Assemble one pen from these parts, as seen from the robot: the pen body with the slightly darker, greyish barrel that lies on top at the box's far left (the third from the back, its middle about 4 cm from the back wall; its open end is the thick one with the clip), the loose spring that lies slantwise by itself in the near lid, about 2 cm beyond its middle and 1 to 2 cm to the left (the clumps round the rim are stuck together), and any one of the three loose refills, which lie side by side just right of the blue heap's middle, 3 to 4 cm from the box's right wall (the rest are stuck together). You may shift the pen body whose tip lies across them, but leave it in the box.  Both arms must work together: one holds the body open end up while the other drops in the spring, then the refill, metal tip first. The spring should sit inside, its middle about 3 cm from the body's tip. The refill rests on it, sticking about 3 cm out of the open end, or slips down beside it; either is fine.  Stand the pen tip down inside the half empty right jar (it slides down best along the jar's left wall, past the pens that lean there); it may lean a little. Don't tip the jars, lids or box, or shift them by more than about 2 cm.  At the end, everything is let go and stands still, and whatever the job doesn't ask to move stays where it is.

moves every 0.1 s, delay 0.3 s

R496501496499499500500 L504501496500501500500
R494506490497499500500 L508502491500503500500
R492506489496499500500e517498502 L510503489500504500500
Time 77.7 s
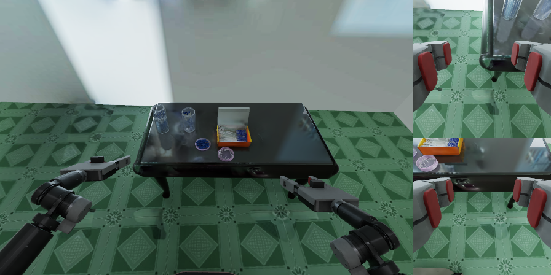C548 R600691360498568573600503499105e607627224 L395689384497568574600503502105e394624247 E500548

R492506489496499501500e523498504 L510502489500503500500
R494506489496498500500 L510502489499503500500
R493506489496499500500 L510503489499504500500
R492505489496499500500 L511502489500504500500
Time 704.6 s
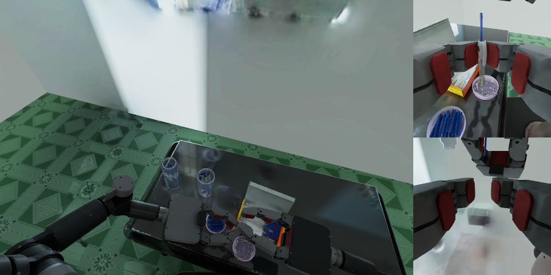C548 R531660310407495536464499407031e633617235 L531686310593537495495500400013e415612272 E500548

hold
hold
hold
hold
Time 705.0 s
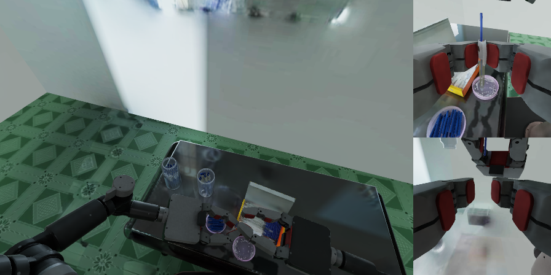C548 R531660310407495536464499407033e633617235 L531686310593537495495500400013e415612272 E500548

hold
hold
hold
hold
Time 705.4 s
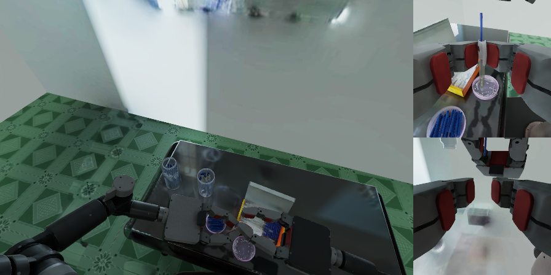C548 R531660310407495536464499407034e633617235 L531686310593537495495500400013e415612272 E500548

hold
R505500499500500499500 L496496504500498500500
R510500497499501497500 L492493507500496500500
R512500496498502497500 L490495505500496500500
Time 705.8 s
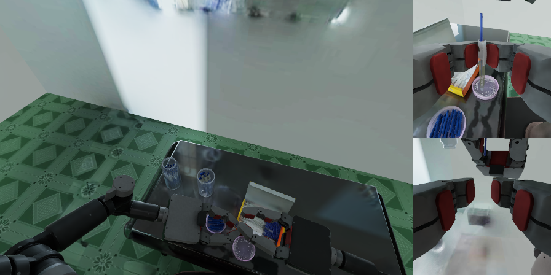C548 R531660310407495536464499407034e633617235 L531686310593537495495500400013e414612271 E500548

R510500496498502498500 L491495506500496500500
R508500497499501497500 L491494507500496500500
R508500497499501497500 L491494506500496500500
R509500497 L490494507500495500500
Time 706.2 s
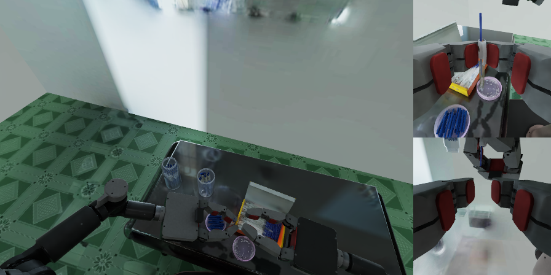C548 R536660309408499539461499408034e637615230 L528682314593536501501500400013e411617264 E500548

R506500498499501499500 L493496504500497500500
R506500498499501498500 L494496505500497500500
R508500497499501497500 L492494508500496500500
R509500497499501497500 L491494508500495500500
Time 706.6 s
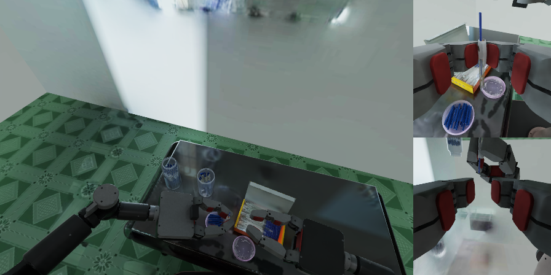C548 R539660308408503540460499408034e640612226 L525679317593536507507500400013e408620258 E500548

R509500497498501498500 L491495508500495500500
R509500497498501498500 L491495508500495500500
R506500498 L494496505500497500500
R506500498499501498500 L494496505500497500500
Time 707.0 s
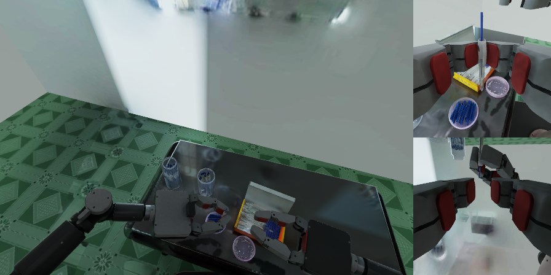C548 R542660307409507541459498409034e643610222 L521677321592536513514501401013e406621254 E500549

R508500497499502497500 L492495508500496500500
R509501496499502498500 L492495509500495500500
R509501497499501498500 L492495509500495500500
R509500498499501497500 L492494508500495499500
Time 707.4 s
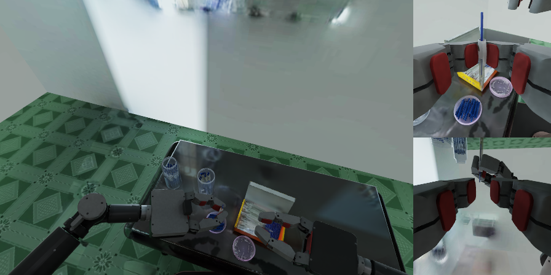C548 R545660306410511543457499410034e646607219 L518675324591536518519501402013e405623249 E500549

R508500497498501497500 L492494509500495499500
R508500496498501498500 L492496509500496500500
R509500497499501498500 L492496510500495500500
R510501497499502497500 L492495510500495500500
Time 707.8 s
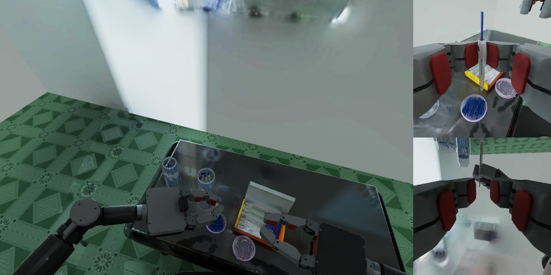C548 R549660305412515545455498411034e648604215 L515672328590535526527501404013e405623245 E500549

R509501497498502497500 L492495509500495500500
R509500497498501498500 L492495510500495500500
R509500497499501498500 L493496510500495500500
R506500498 L495497506500497500500
